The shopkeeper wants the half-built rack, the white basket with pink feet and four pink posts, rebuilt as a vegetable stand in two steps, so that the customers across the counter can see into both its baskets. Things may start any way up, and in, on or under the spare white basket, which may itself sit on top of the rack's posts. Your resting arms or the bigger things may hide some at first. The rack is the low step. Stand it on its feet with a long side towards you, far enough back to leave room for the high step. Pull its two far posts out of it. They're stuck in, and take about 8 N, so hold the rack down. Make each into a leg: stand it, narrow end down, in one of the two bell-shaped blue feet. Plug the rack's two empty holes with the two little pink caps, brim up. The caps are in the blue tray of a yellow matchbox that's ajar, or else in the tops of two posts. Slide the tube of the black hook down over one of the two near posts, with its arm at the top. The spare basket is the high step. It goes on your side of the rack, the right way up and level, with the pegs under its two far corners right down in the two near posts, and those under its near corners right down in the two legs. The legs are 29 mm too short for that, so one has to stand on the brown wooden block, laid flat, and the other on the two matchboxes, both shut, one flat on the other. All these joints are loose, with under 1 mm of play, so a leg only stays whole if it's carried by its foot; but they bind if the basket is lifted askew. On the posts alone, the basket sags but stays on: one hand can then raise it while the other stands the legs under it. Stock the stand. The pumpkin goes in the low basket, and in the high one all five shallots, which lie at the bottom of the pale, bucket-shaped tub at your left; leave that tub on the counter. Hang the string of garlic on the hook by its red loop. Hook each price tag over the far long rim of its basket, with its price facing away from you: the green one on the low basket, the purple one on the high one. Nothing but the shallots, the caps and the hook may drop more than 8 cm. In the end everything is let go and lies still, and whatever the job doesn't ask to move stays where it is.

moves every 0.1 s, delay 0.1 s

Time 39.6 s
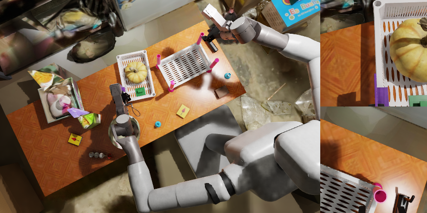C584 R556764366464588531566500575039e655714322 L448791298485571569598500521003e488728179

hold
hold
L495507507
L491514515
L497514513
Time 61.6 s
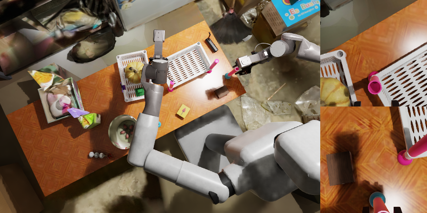C584 R597782325455588486471500596030e699697308 L498764335502588547600500496038e484708226

hold
hold
R505490502
R510480503
R499461511
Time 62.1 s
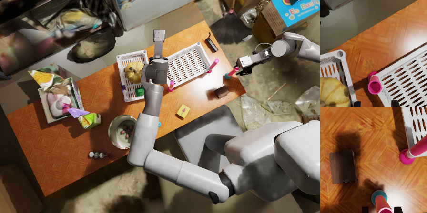C584 R599780325456588485470501595031e699696307 L498764335502588547600500496038e483707226

R486450515 Le498483501
R463449521502502503500 Le498479501
R448455523502505503500 L496499499
R437476524503512504468
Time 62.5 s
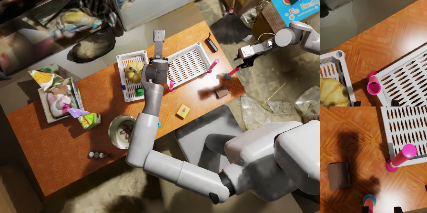C584 R590763330454588486474501596031e695693310 L498764335502588548600500496038e483703225

R432494526503517506468e457518524
R438520520501521507481e459536519 Le500485502
R440534517500524509500 Le500482502
R445544514499524507500 L496499500
